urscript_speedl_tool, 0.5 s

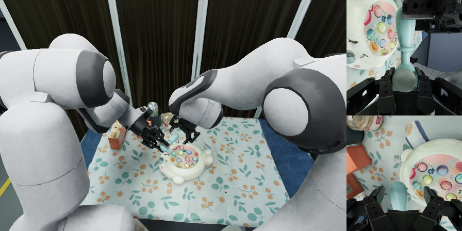R 30 684 598, -40 92 6, 75 36 -56, 70. L -35 670 528, 77 47 -44, 47 -87 -11, 34. Camera 822, 1 68 73, 100 -1 0

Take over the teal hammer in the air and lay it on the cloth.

speedl(in_tool([-0.001, -0.001, -0.001, 0.00, 0.00, 0.00]), a=5) # right
rq_move(46) # right
speedl(in_tool([0.000, 0.000, 0.000, 0.00, 0.00, 0.00]), a=5) # left
rq_move(254) # left
